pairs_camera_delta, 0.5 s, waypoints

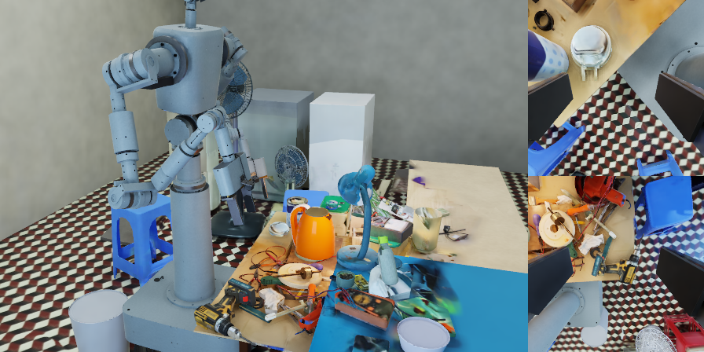R -59 115 1504, 24 93 27, -36 34 -87, 88. L -34 102 2251, 23 97 9, -88 25 -41, 88. Camera 1017, 0 -94 -34

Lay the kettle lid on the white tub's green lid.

R: position x=+0 y=+0 z=-2 | L: position x=+62 y=+75 z=+52 rotation rx=-0.8 ry=+0.5 rz=-0.2 grip=-1
